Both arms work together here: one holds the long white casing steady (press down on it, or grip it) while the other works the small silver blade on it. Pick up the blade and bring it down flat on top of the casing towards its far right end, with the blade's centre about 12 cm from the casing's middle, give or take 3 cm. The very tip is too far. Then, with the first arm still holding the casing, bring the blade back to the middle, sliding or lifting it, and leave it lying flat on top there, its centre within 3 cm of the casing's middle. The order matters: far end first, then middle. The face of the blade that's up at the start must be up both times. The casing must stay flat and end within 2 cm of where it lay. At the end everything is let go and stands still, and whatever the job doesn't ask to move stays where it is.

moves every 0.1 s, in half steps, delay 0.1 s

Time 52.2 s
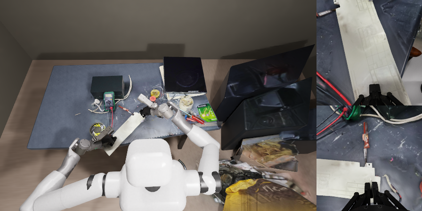C560 R472778393437570533546500589004e576749326 L435797353555570546564501423000e373724251

R445540485499462496500 L498504498
R451552488499462496500 L498504498
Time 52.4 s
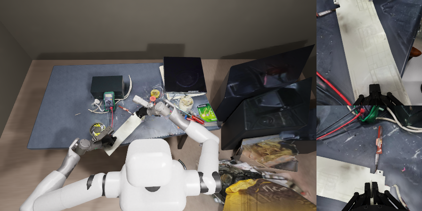C560 R465781390433570524533500594004e574744331 L435797353555570546564501423000e373724251

R473562494499468494500 L500504498
R483558497499472496500 L500504498
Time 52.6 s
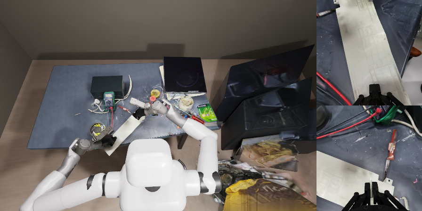C560 R460786389431571514520500598004e571740334 L435797353555570546564501423000e373724251

R496548503499480496500 L498504498
R500536502499484496500 L498504498
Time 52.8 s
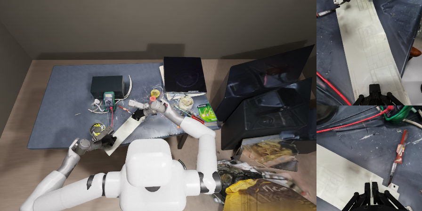C560 R459791389431572507511500599004e568738336 L435797353555570546564501423000e373724251

R503526504500492498500 L500504498
R505522503 L500504498
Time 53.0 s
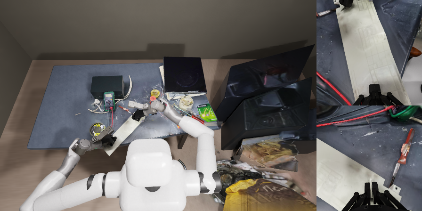C560 R459794389431572504506500600004e566737337 L435797353555570546564501423000e373724251

R502516500 L498504498
R502514498 L498504498
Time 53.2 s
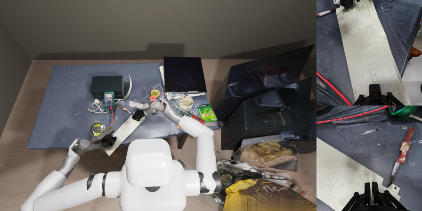C560 R459795389431572504505500600004e566737337 L435797353555570546564501423000e373724251

R502512500 L500504498
R502512500 L500504498
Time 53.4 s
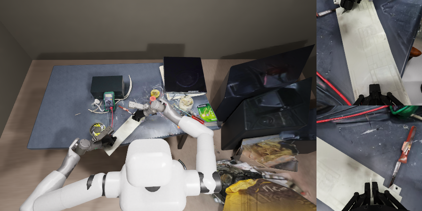C560 R459796389431572504505500600004e566738337 L435797353555570546564501423000e373724251

R502510500 L498504498
R502508498 L498504498
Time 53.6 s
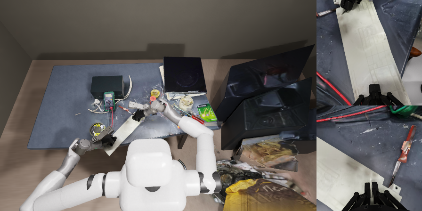C560 R459797389431572504505500600004e566738336 L435797353555570546564501423000e373724251

R502508498 L500504498
R502508498 L500504498
R502506498 L498504498
R502506498 L498504498
R502508498 L500504498
R502508498 L500504498
R502506498 L498504498
R502506498 L498504498
R502508498 L500504498
R502508498 L500504498
R502506498 L498504498
R499498494 L498504498
R496490490 L500504498
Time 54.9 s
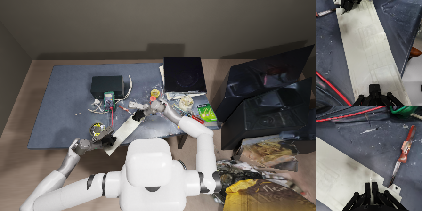C560 R459797389431572504505500600004e566738336 L435797353555570546564501423000e373724251

R485484468 L500504498
R474482452 L498504498
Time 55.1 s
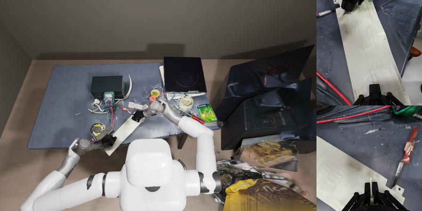C560 R458796387431573504506500600004e566738336 L435797353555570546564501423000e373724251

R462490431 L498504498
R459498424 L500504498
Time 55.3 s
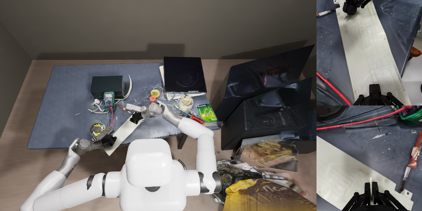C560 R455794382432573504506500600004e566739336 L435797353555570546564501423000e373724251

R461506425 L500504498
R464508431 L498504498
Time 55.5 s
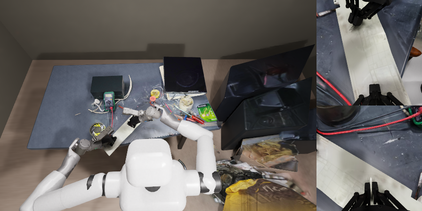C560 R451794375432573504506500600004e566742334 L435797353555570546564501423000e373724251

R475512449 L498504498
R482512464e491528483 L500504498
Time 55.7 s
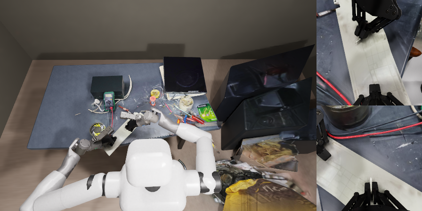C560 R448795369431573504506500600004e565745333 L435797353555570546564501423000e373724251

R491512483e494520487 L500504498
R494508489 L498504498
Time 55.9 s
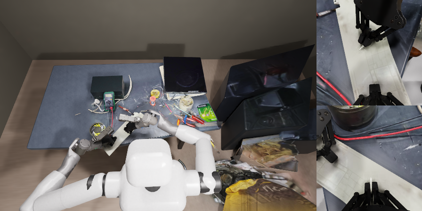C560 R446796366431573504505500600004e564747331 L435797353555570546564501423000e373724251

R499504496 L498504498
L500504498
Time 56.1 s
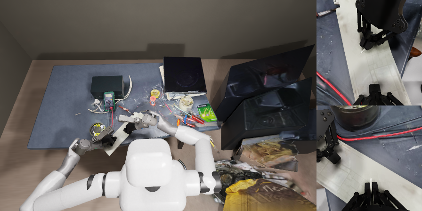C560 R446797366431573503505500600004e564747331 L435797353555570546564501423000e373724251

L500504498
L498504498
L498504498
L500504498
L500504498
L498504498
L498504498
L500504498
L500504498
L498504498
L498504498
R500500502500500500507 L500504498
R502498502500500500507 L500504498
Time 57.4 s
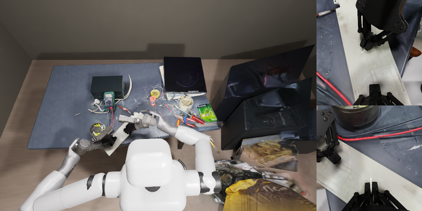C560 R446797365431572504505500600004e564748331 L435797353555570546564501423000e373724251

R504494501500500500513 L498504498
R506490501500500500510 L498504498
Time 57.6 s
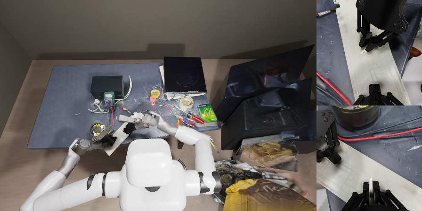C560 R446796365431572503505500600010e564748330 L435797353555570546564501423000e373724251

R512474502501500504514 L500504498
R517458503501500508510 L500504498
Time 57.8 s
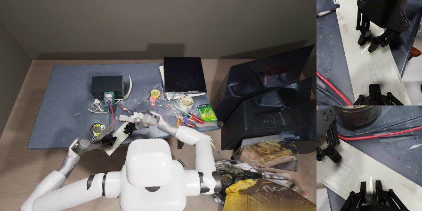C560 R447795365431572504506500600019e565748330 L435797353555570546564501423000e373724251

R531436515502500514506 L498504498
R542422523501500518500 L498504498
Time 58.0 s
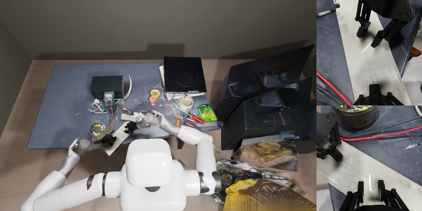C560 R449791366429570504506500600025e569747330 L435797353555570546564501423000e373724251

R551426536503500518500 L490478502
R551436538503500516500 L481452505
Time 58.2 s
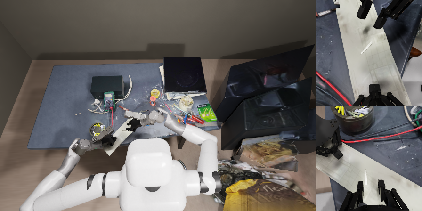C560 R454784368424565504506501600026e574745329 L435796353555570545564500423000e373724251

R539460528502500512500 L461436521
R524474520501500508500 L444440530
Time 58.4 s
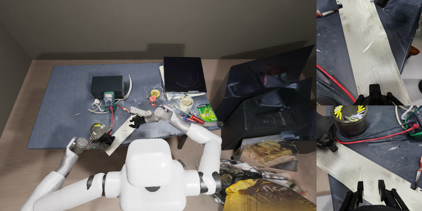C560 R459779372421561504506500600026e579744329 L432792353555571544564499423000e374724249

R509488507 L454464526
R503494504 L474480516
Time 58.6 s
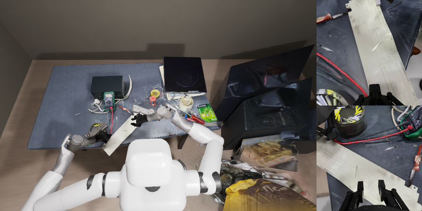C560 R461777373420560505506500600026e581743328 L427787356555571545564500423000e374724249

R498496500 L493490507
R498496500 L497492507
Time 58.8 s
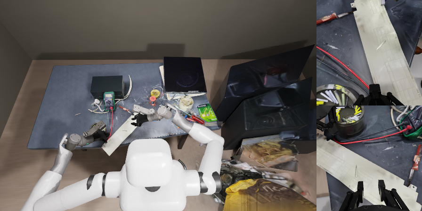C560 R461777373420560505506500600026e581743328 L425786357554571545564500423000e374724249

R498496500 L501494504
R498496500 L503494504
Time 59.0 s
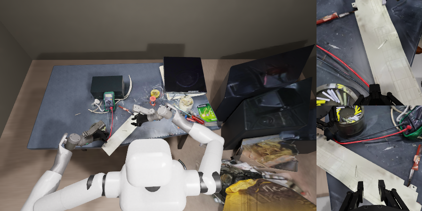C560 R461777373420560504506500600026e581743328 L425786357554571545564500423000e374724249

R498496500 L503494504
R498496500 L503494504
L503494504
L503494504
L502494502
L502496502
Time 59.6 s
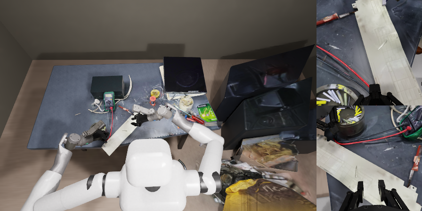C560 R461776373420559504506500600026e581743328 L425786357554571545564500423000e374724249

hold
hold
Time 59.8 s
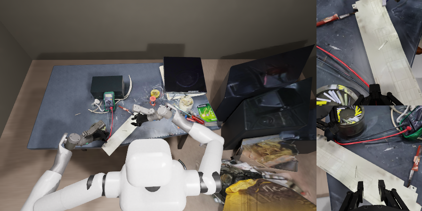C560 R461776373420559504506500600026e581743328 L425785357554571546564500423000e374724249

hold
L502486500
L504474499
L506462501
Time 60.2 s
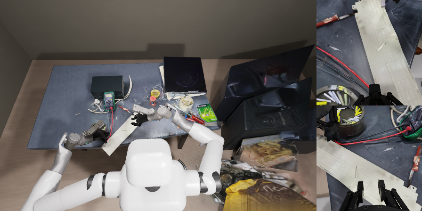C560 R461776373420559504506500600026e581743328 L425784357554571545564500423000e374724249

L506460501
L504470501
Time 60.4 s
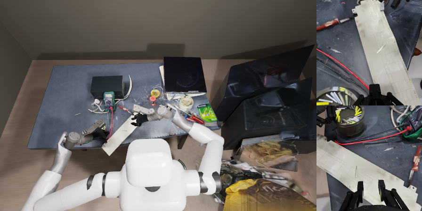C560 R461776373420559504506500600026e581743328 L426780357554571545564500423000e374724249

L500484502
L500494500
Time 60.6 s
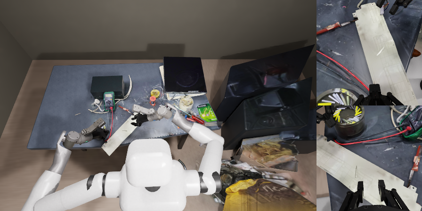C560 R461776373420559504505500600026e581743328 L426778357554571545564501423000e374724249

hold
hold
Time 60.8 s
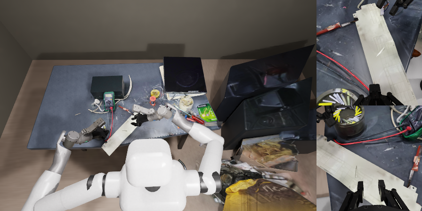C560 R461776373420559504505500600026e581743328 L426777357554571545564501423000e374724249

hold
hold
